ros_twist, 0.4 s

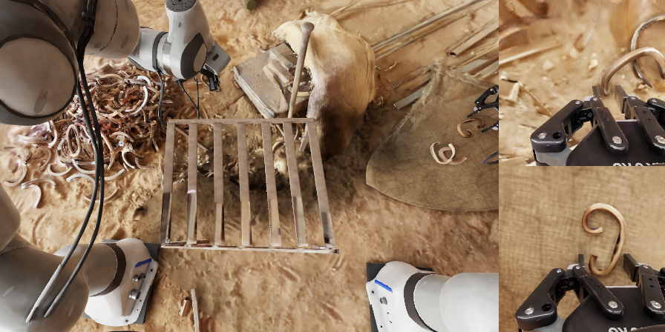R 519 -678 28, -10 15 -98, 85 52 0, 56. L 626 198 17, 13 -4 -99, 97 21 12, 26. Camera 89 5 702, 32 7 -95, 8 -100 -4

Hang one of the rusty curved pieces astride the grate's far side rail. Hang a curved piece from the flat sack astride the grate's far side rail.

right_twist: {linear: {x: 0.001, y: -0.001, z: 0.000}, angular: {x: 0.00, y: -0.01, z: 0.00}}
right_gripper: {position: 0.000}
left_twist: {linear: {x: 0.002, y: 0.000, z: -0.003}, angular: {x: 0.00, y: 0.00, z: 0.00}}
left_gripper: {position: 0.000}
